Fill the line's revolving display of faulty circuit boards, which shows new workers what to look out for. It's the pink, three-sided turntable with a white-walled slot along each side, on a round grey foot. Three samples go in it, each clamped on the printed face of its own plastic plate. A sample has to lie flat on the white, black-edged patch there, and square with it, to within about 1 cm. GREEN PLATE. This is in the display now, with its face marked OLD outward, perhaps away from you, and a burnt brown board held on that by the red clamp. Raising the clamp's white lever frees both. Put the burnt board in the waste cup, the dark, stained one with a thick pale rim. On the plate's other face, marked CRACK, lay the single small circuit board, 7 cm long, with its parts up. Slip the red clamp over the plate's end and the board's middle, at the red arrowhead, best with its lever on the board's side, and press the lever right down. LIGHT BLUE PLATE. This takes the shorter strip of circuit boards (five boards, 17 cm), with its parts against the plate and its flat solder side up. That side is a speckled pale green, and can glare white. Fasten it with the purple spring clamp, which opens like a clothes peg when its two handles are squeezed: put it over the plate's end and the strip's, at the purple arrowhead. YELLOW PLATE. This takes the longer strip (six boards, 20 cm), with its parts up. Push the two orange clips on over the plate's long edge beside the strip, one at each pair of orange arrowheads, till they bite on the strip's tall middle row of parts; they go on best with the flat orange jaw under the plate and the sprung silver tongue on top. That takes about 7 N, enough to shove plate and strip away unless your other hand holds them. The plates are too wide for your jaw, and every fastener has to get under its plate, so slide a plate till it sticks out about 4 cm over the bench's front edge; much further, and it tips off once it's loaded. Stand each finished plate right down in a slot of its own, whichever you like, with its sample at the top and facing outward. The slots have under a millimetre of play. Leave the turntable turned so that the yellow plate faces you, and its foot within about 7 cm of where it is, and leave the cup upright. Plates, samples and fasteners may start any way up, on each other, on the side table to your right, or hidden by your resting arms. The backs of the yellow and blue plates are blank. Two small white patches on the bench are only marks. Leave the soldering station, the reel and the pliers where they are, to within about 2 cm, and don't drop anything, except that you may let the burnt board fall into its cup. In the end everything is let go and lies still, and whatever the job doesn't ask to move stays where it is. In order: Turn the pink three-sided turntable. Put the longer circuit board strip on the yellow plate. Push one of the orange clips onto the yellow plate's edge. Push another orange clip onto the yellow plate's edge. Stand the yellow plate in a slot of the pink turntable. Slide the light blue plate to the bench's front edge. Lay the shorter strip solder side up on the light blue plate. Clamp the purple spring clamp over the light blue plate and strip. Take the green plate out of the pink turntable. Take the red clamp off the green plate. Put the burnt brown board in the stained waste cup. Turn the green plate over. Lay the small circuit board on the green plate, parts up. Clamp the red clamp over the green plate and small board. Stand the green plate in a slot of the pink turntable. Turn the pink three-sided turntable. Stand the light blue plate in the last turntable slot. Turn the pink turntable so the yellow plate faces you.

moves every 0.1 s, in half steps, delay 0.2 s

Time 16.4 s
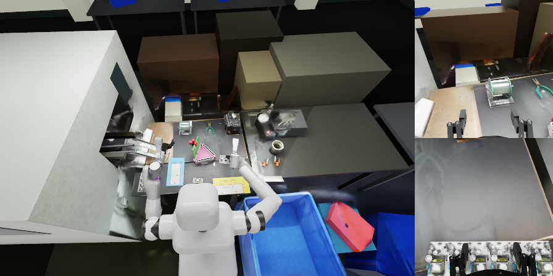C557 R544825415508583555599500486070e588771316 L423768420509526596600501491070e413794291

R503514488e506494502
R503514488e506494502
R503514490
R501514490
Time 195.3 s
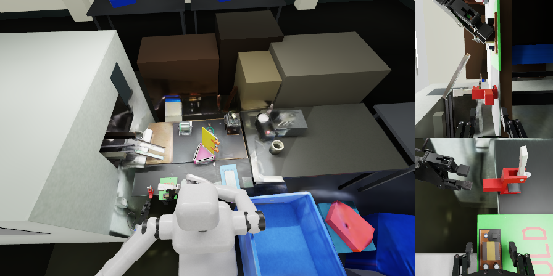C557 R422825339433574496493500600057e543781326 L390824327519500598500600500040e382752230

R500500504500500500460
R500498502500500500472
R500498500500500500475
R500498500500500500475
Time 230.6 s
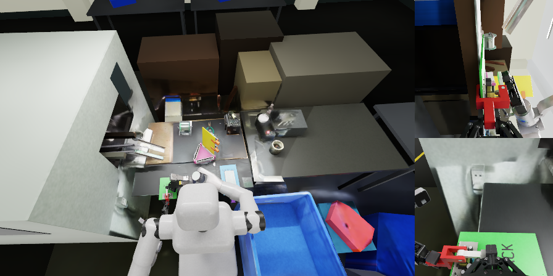C557 R420818351410541487486500599000e551781325 L423827328519500598500400500016e410763217

R502508498
R502508498e504494506
R502508498e504494506
R504506500
R504506502
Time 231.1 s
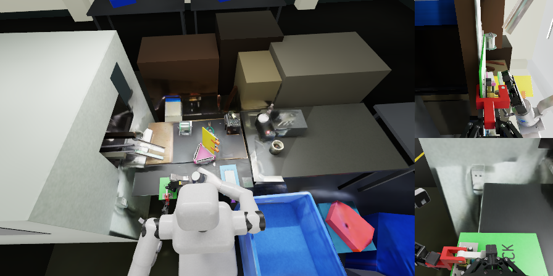C557 R420818351410541487486500599000e551780326 L423827328519500598500400500016e410763217

R504506502
R504504502
R504504502
R510486497
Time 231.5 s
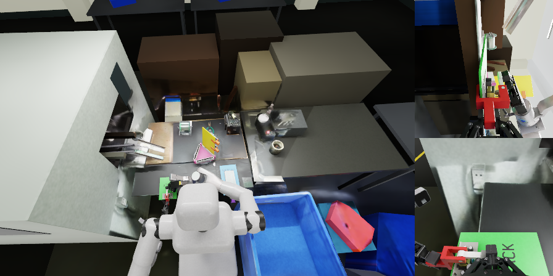C557 R420818351410541487485500599000e551780326 L424828328519500598500400500016e410763217

R515468491
R528452496
R538440500
R528462504 L500500500502500498525
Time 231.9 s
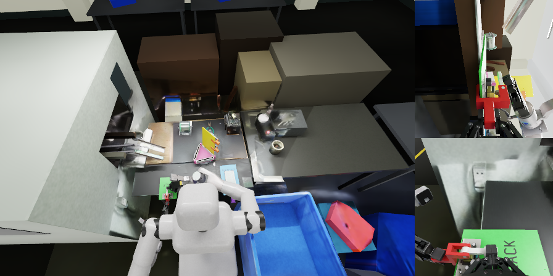C557 R424814349411543487486501599000e555780326 L424828328519500598500400500016e410763217

R508480502 L500500500502500498525
R496490500 L500500500500500500521
R496490500 L500498502500500500505
R496490500
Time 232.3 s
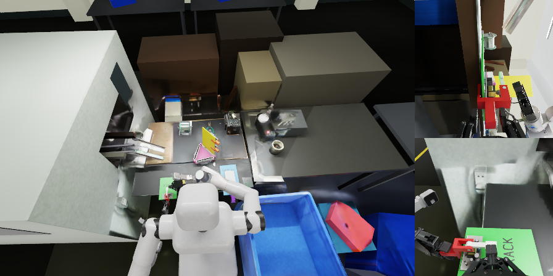C557 R428811350411543487486500599000e559779326 L424828328520499598500400499039e410764217

R496490500
R498494500
hold
hold
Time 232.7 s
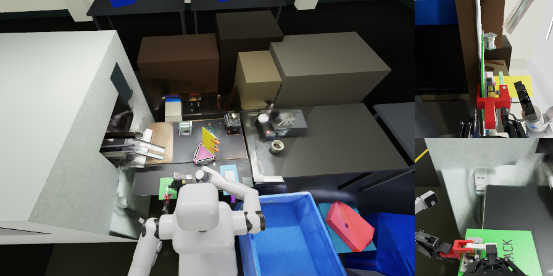C557 R427810350410542487486500599000e559779326 L424828328519500598500400500039e410763217

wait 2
L497498486
L496500476
L496504472
L498504476
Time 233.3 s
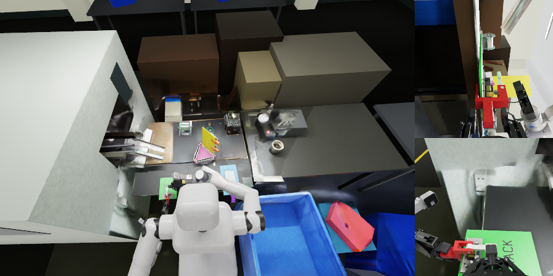C557 R427809350410542487486500599000e559779326 L423827326519499598500400499039e410763217

L497502480
L497502482
L497502482
L499502482
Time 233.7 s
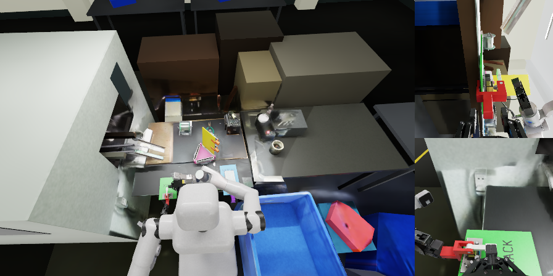C557 R427809350410542487486500599000e559779326 L422827322519499598500400499039e410761216

L499502484
L501502490
L500502496
hold
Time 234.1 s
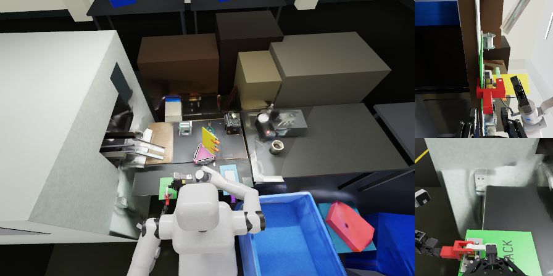C557 R427809350410542487486500599000e559779326 L422827320519499598500400499039e409760215

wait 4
Le473496510
hold
L506500498
hold
